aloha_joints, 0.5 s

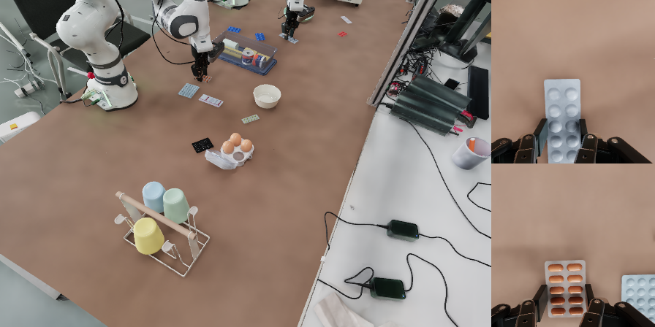R joints 15 9 33 -160 -17 166 59, 223 -231 11, -1 0 -100, 9 -100 0, 48. L joints -10 21 -15 -137 15 157 -20, 442 308 13, 0 0 -100, -30 -96 0, 40. Camera 884 -1138 848, -24 54 -81, 89 46 4
[-0.183, 0.361, -0.255, -2.398, 0.254, 2.736, -0.342, 0.45, 0.255, 0.156, 0.568, -2.784, -0.298, 2.899, 1.029, 0.54]

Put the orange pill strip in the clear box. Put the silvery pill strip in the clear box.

[-0.183, 0.361, -0.255, -2.398, 0.254, 2.736, -0.342, 0.00, 0.257, 0.148, 0.565, -2.792, -0.303, 2.909, 1.034, 0.09]
